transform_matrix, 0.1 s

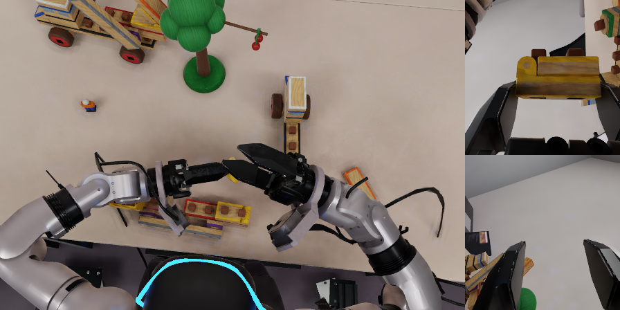R 234 -24 331, 20 92 34, 14 -38 92, 48. L 253 -5 170, 24 -97 -1, 24 7 -97, 63. Camera 75 -31 917, 27 2 -96, 9 -100 0
right matrix: -0.969 0.144 0.202 0.234 0.135 -0.375 0.917 -0.024 0.208 0.916 0.344 0.331; gripper: 0.048
left matrix: -0.940 0.242 0.241 0.253 -0.229 0.075 -0.971 -0.005 -0.253 -0.967 -0.015 0.170; gripper: 0.063

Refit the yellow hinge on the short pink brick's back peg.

right matrix: -0.986 -0.032 0.161 0.229 0.164 -0.283 0.945 -0.021 0.016 0.959 0.284 0.339; gripper: 0.049
left matrix: -0.935 0.250 0.250 0.256 -0.239 0.075 -0.968 -0.004 -0.261 -0.965 -0.011 0.172; gripper: 0.023
